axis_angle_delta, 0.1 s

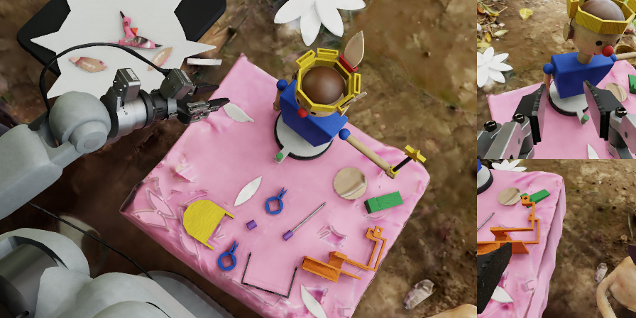R 292 -327 250, 76 23 -61, 28 -96 -2, 100. L 430 272 341, 76 -34 -55, -29 -94 19, 34. Camera 158 -1 1275, 20 16 -97, 64 -77 0

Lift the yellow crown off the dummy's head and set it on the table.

left position: 1.8 -0.8 0.9; rotation: 0.19 0.97 -0.16 2.3; gripper: 3.3
